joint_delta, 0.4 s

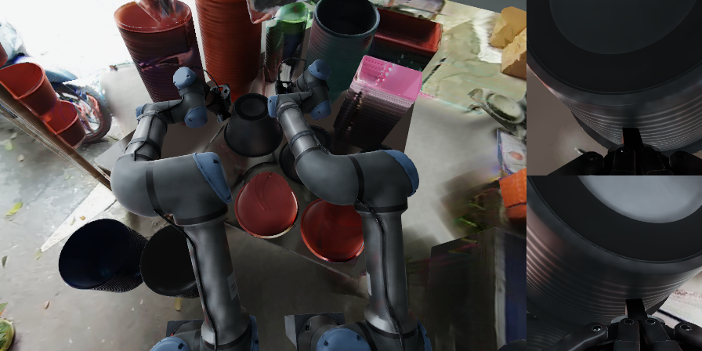R joints -83 -148 -51 -55 114 -87, 893 -116 259, 21 43 -88, 96 6 26, 0. L joints -80 -142 -61 -54 64 95, 876 106 258, 27 -39 -88, -96 -8 -26, 0. Camera 126 -4 1070, 47 -4 -88, -4 -100 2

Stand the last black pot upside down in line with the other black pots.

R507416527554506499500 L503422509567494506500
